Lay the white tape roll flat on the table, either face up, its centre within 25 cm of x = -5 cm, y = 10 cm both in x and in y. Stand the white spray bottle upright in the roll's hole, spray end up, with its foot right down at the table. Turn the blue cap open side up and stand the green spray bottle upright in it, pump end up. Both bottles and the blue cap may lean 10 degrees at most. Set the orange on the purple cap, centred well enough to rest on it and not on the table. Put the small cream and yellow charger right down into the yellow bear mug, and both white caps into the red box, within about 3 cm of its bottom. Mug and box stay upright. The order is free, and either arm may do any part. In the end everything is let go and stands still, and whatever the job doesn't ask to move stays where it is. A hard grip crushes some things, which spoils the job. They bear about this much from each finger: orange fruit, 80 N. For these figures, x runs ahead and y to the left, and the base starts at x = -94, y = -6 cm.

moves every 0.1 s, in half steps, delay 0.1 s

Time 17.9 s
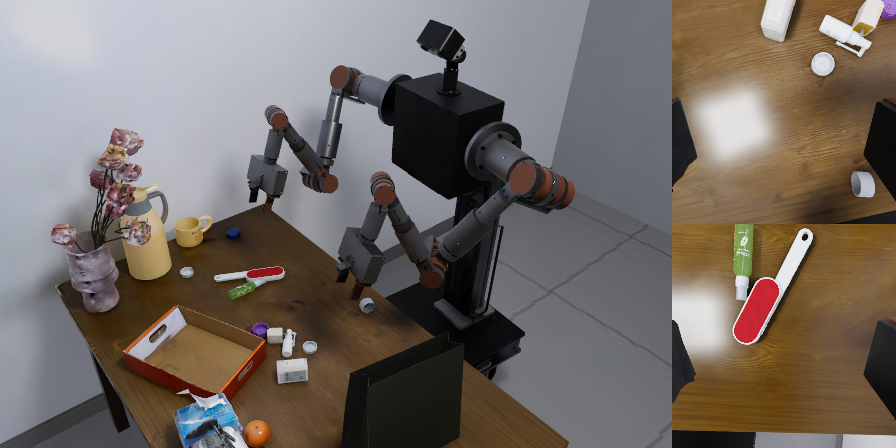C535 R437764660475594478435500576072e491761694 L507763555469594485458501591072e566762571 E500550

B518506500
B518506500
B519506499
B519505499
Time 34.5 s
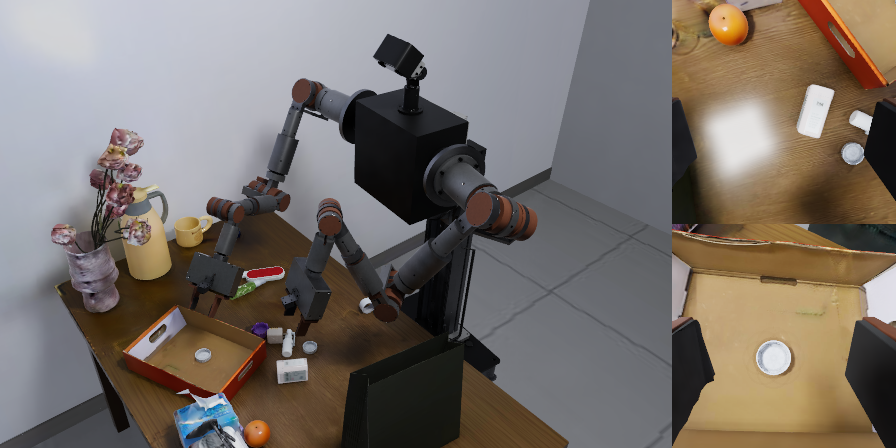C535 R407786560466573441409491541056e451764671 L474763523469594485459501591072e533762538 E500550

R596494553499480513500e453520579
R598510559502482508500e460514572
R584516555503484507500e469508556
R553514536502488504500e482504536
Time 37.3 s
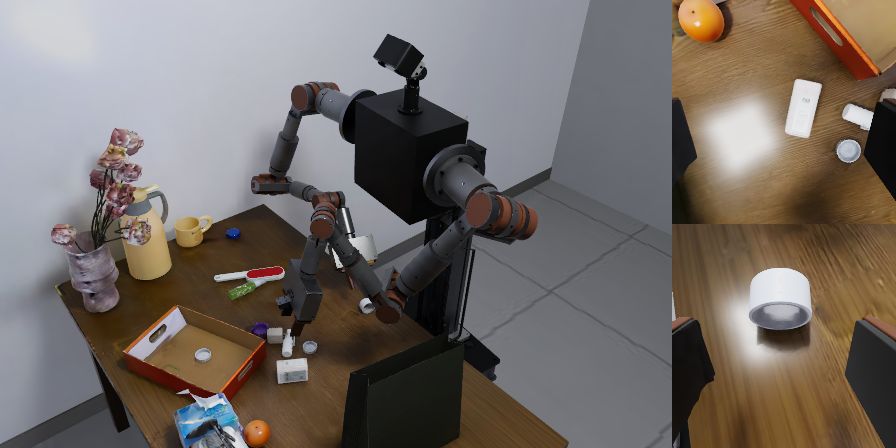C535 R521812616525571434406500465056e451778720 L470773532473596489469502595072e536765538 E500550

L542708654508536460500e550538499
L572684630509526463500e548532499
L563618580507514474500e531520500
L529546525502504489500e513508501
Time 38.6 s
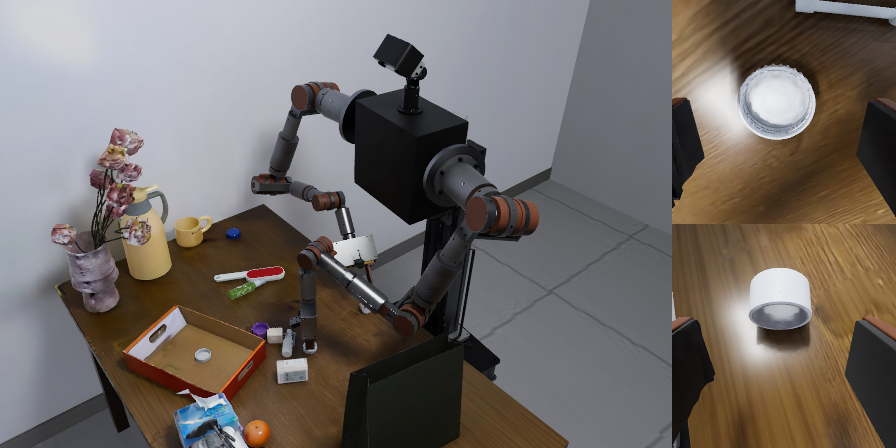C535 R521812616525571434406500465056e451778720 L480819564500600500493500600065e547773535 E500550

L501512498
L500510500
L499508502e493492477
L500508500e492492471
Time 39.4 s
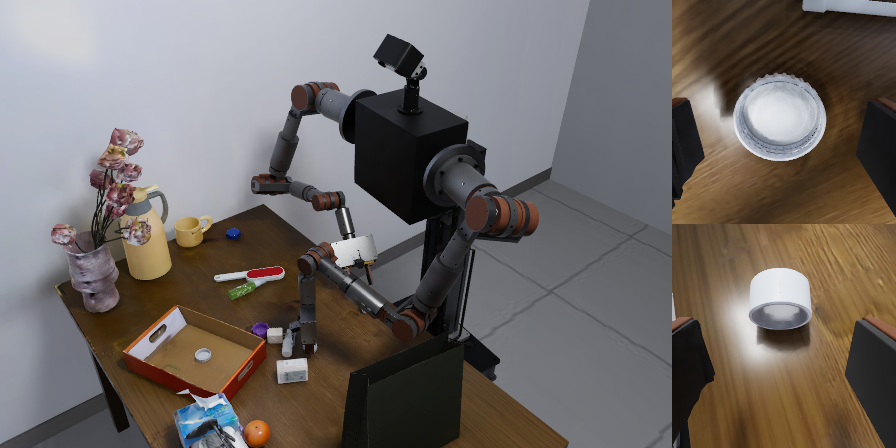C535 R521812616525571434406500465056e451778720 L480823564500600500493500600065e546771530 E500550

L500504500e497496486
L500504500e495496485
L499504497
L500504500
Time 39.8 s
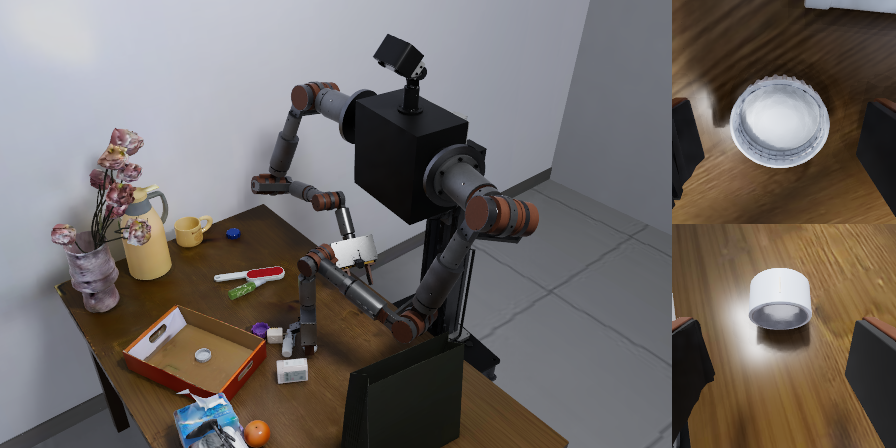C535 R521812616525571434406500465056e451778720 L480824564500600500493500600065e546771528 E500550

L500504500
L502504501
L502504501
L500504500
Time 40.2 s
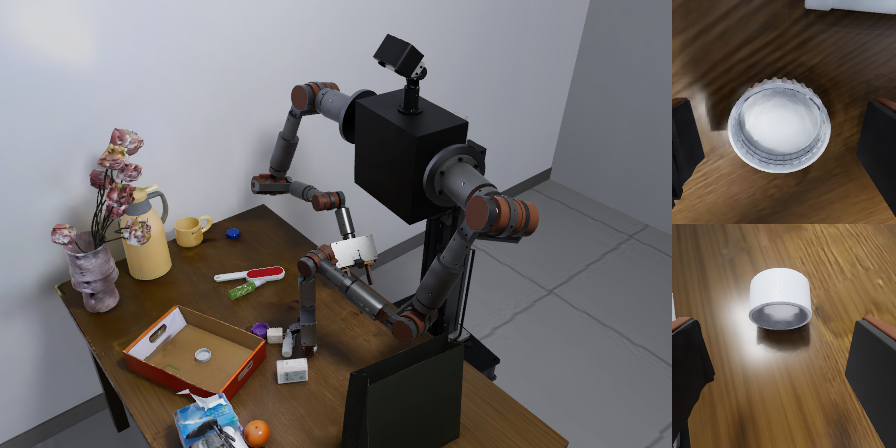C535 R521812616525571434406500465056e451778720 L480825564500600500494500600065e546771528 E500550

L500504500
L500504500
L500504500
hold
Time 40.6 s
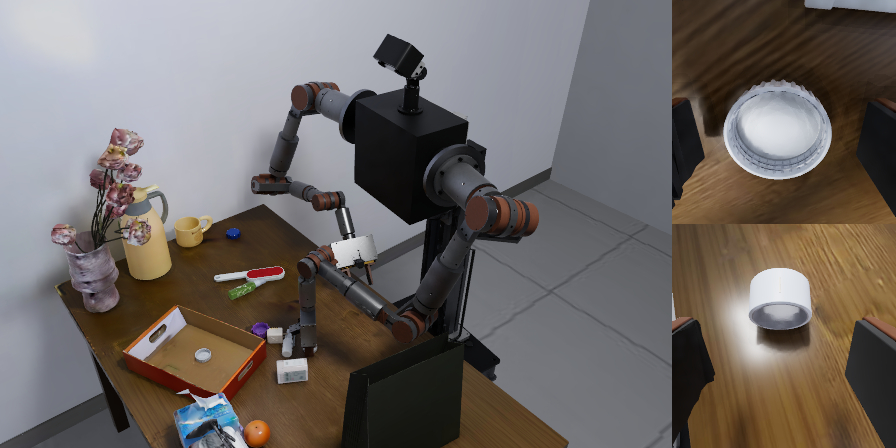C535 R521812616525571434406500465056e451778720 L480826564500600500493500600065e546771528 E500550

hold
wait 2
L500500500500500500495
L500500500500500500495
L500498500500500500490
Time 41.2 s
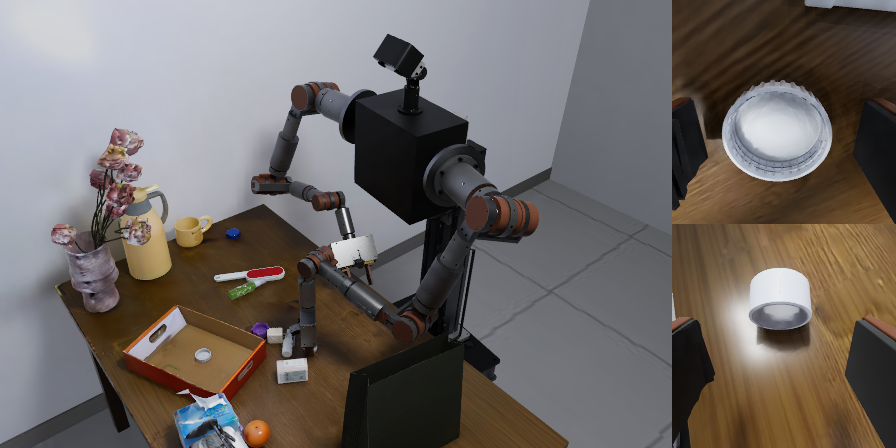C535 R521812616525571434406500465056e451778720 L480826564500600500493500600062e546771528 E500550

L500500500500500500490
L500500500500500500490
L500498500500500500490
L500500500500500500490
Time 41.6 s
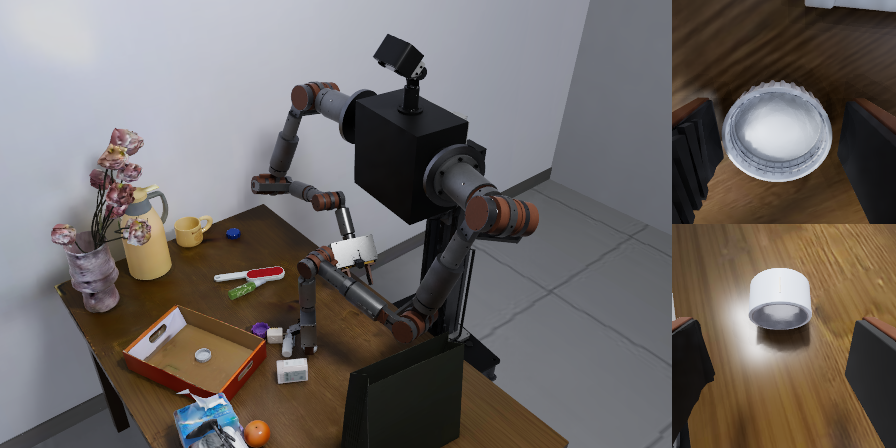C535 R521812616525571434406500465056e451778720 L480826564500600500493500600047e546771528 E500550

L500500500500500500490
L500498500500500500490
L500500500500500500495
L500500500500500500495
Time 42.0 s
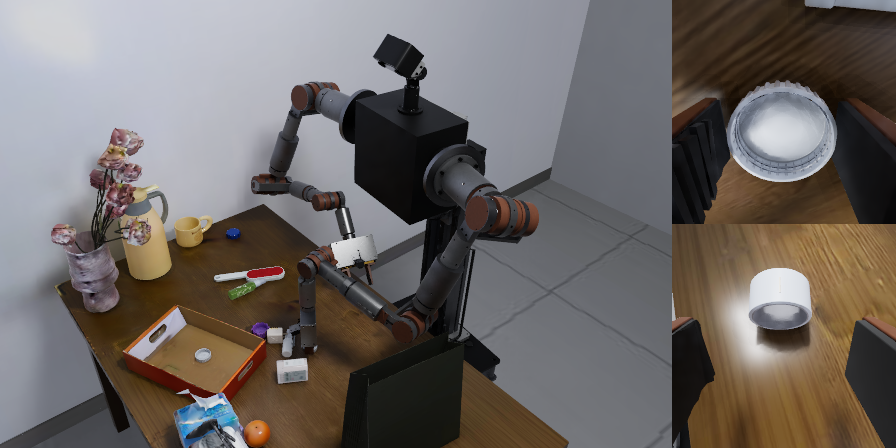C535 R521812616525571434406500465056e451778720 L480826564500600500493500600043e546771528 E500550

L500456500500500500495
L500412500500500500505
L497402501
L495400504
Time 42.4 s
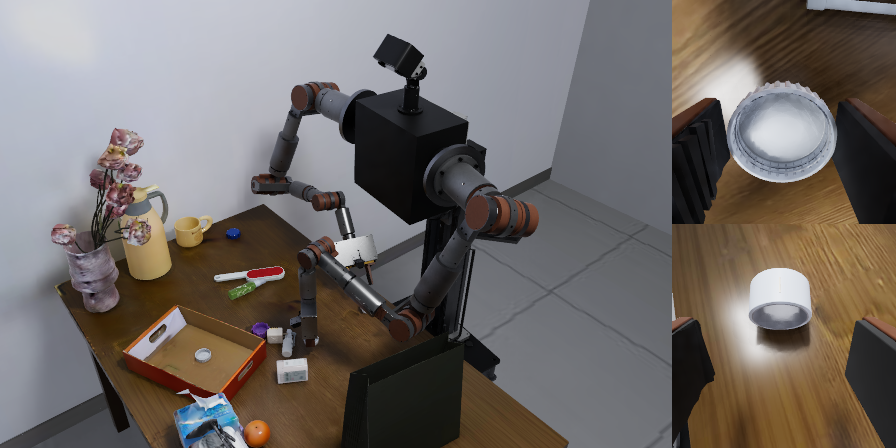C535 R521812616525571434406500465056e451778720 L481815563501600499494502600043e543769528 E500550

L496400502
L494400501e452458486
L496442502e468470483
L494484498
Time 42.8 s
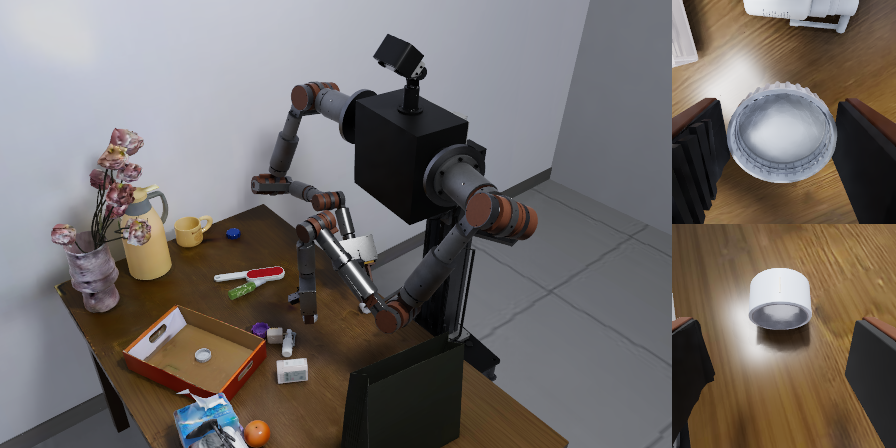C535 R521812616525571434406500465056e451778720 L480794564500600500493500600043e535763528 E500550

hold
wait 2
L494502501502502501500e498498499
L475506498503506502500e495494497
L449510494506510506500e488488493
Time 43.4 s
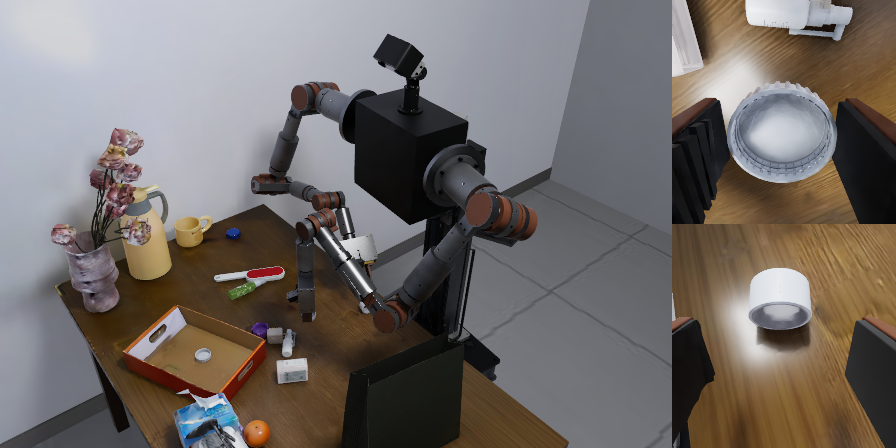C535 R521812616525571434406500465056e451778720 L479794564499600500495500600043e533762527 E500550

L425514491508512510500e483482489
L409518483507516511500e480478487
L396518475507518516500e478474486
L388516465507518519500e476472485
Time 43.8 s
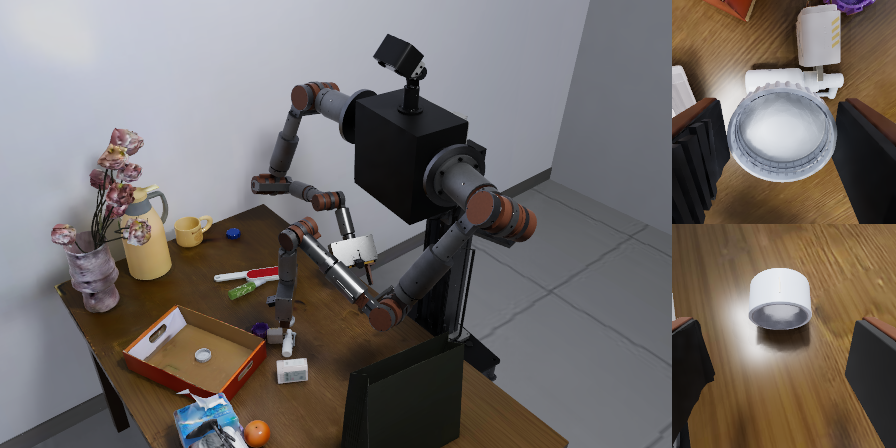C535 R521812616525571434406500465056e451778720 L461798562491599507508494600043e530758525 E500550

L386516456506520520500e476470485
L387510448502520523500e476468485
L392508442500518523500e478468486
L403506439500516523500e480470487
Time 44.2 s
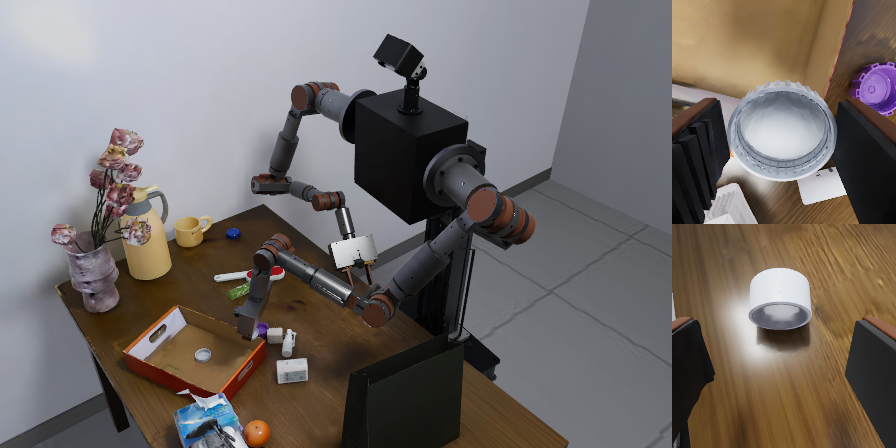C535 R521812616525571434406500465056e451778720 L436801553477596513525493597043e525751522 E500550

L417502443499514521500e483474489
L437502451497512517500e484476492
L453500461497508512500e490482494
L473498476497504508500e493488496
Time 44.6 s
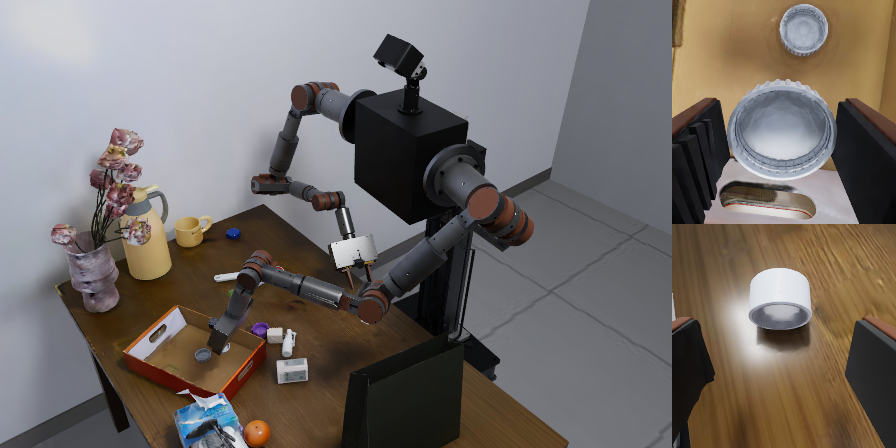C535 R521812616525571434406500465056e451778720 L419802541464592515536499593043e522747520 E500550

L491498492e497496498
hold
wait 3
L497524501e500500504
L494580501e500506514
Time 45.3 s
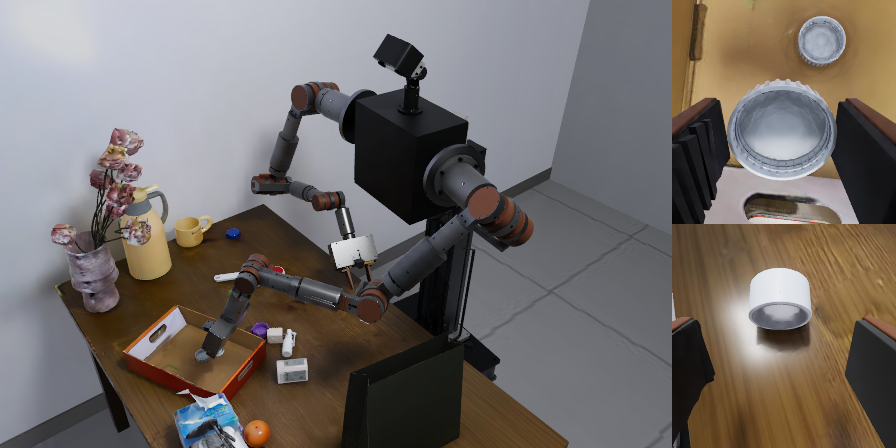C535 R521812616525571434406500465056e451778720 L417803539462591514537501593043e521746520 E500550

L500616500e503512521
L510596499e503510518
L507542500e502504508
L502508501
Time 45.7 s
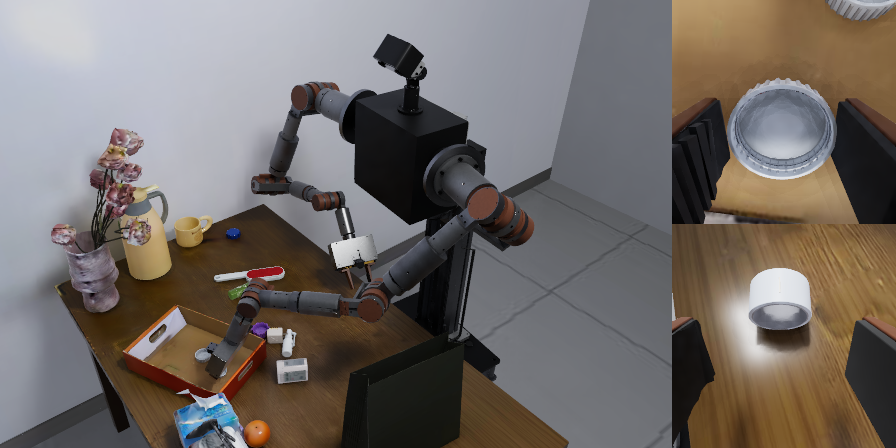C535 R521812616525571434406500465056e451778720 L417822538462592514537501593043e522748522 E500550

hold
hold
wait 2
L500498500500500500514
L500498500500500500514
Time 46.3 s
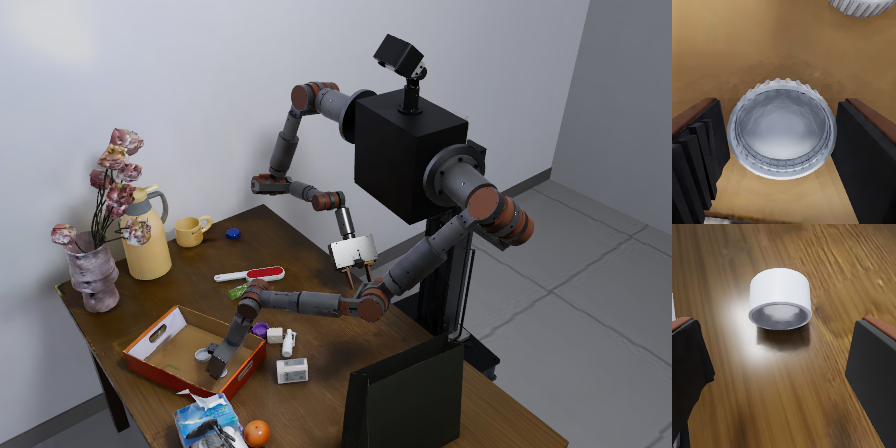C535 R521812616525571434406500465056e451778720 L417822538462591514537501593048e522748523 E500550

hold
hold
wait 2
L500466500
L500430500
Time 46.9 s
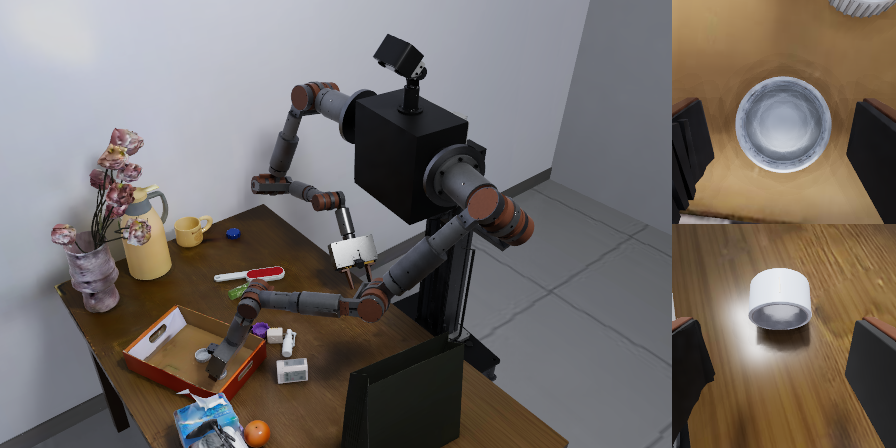C535 R521812616525571434406500465056e451778720 L417821538462592514537501593057e522747522 E500550

L497418501
L498420499
L498420499e489474469
L498420499e488468466
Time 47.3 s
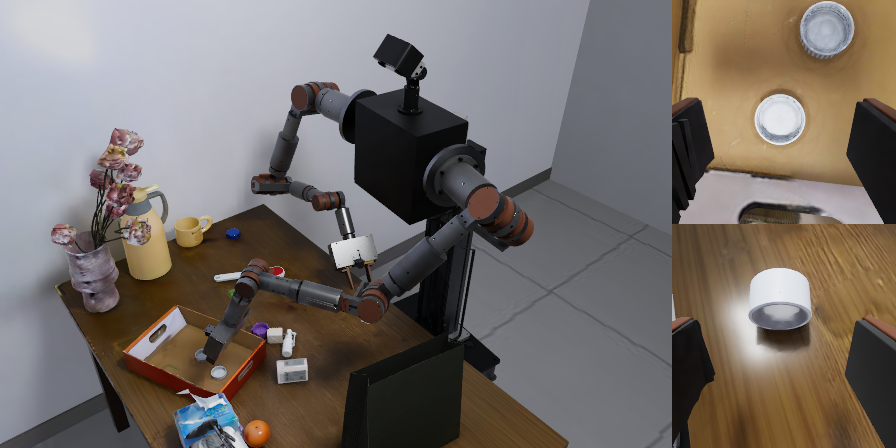C535 R521812616525571434406500465056e451778720 L417804539462592514537501593057e521746520 E500550

L498454496
L497488501
hold
hold
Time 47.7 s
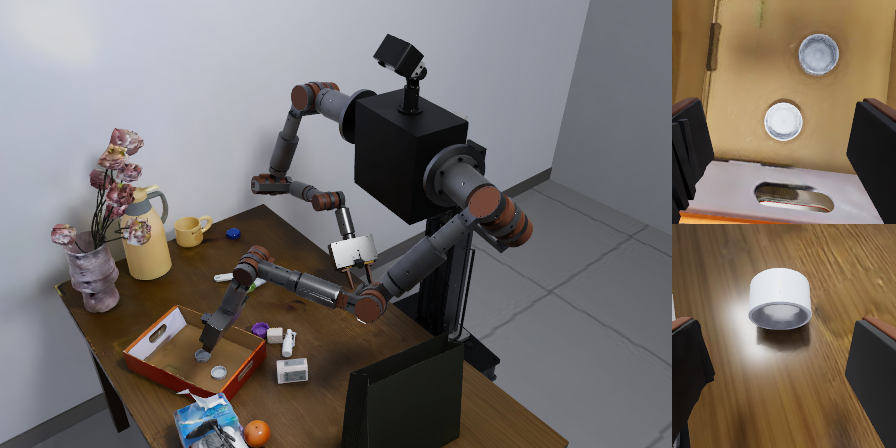C535 R521812616525571434406500465056e450778719 L416795539461591514537501593057e520742516 E500550

hold
R503498499e484492485
R506496499e451476450
R497498501e429462429
R493500500e437462439
R494500499e471480470
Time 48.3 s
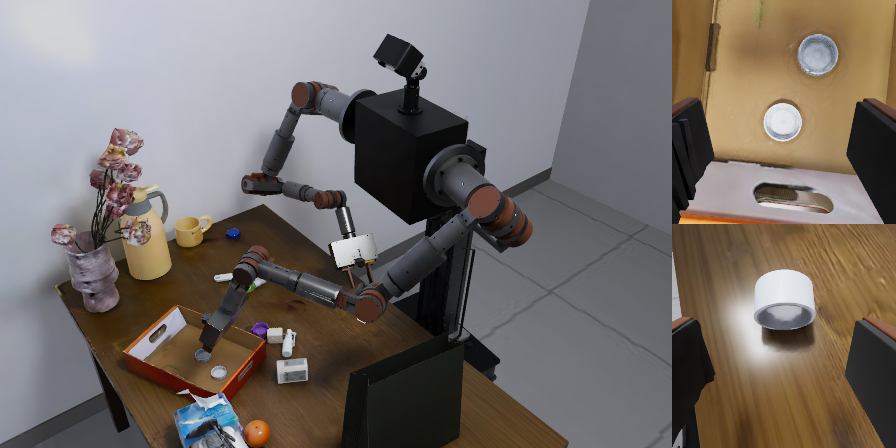C535 R521811617525571434406502466056e442774712 L416795539461591514537501593057e520742516 E500550

hold
hold
hold
hold
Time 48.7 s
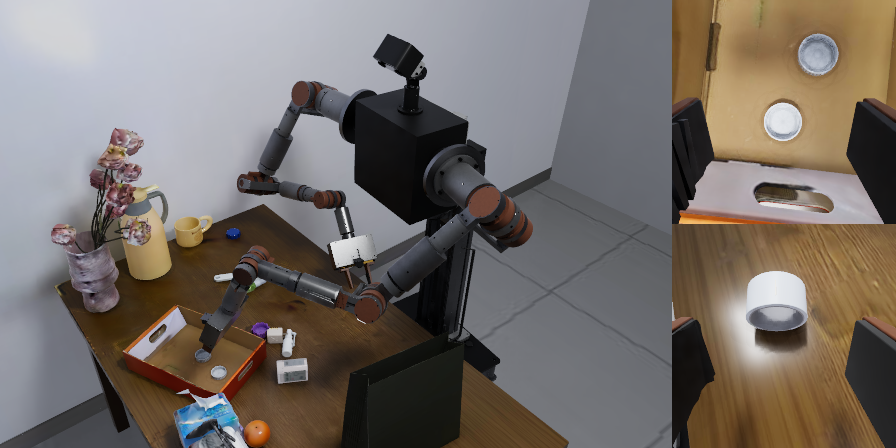C535 R521811616525571434406501465056e439772708 L416795539461591514537501593057e520742516 E500550

hold
hold
hold
R504508493500498500512
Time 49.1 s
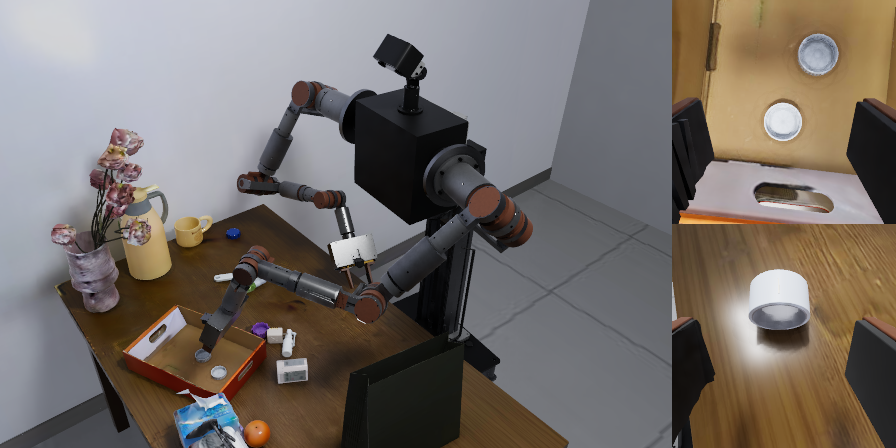C535 R521811617525571434406501465056e439772708 L416795539461591514537501593057e520742516 E500550

R507518485500498500512
R507518485
R509516486500498500500
R507514488e499496483
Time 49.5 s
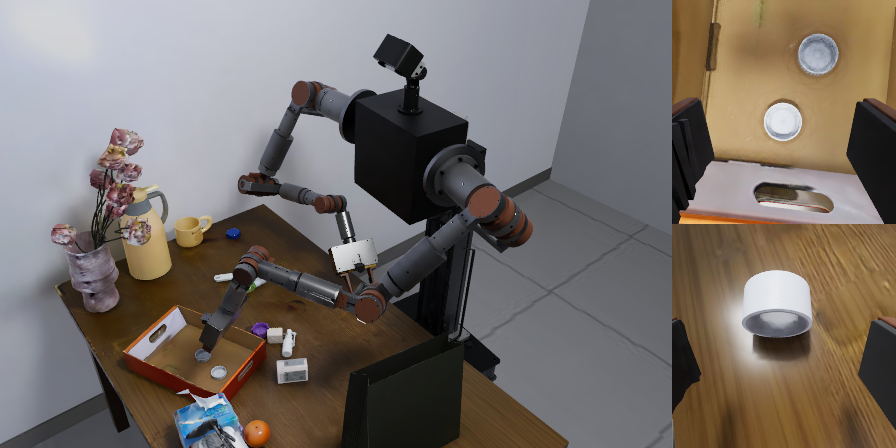C535 R522814614525571434406501465068e440772706 L416795539461591514537501593057e520742516 E500550

R504510490501498503500
R502508489
R504510490
R503512492
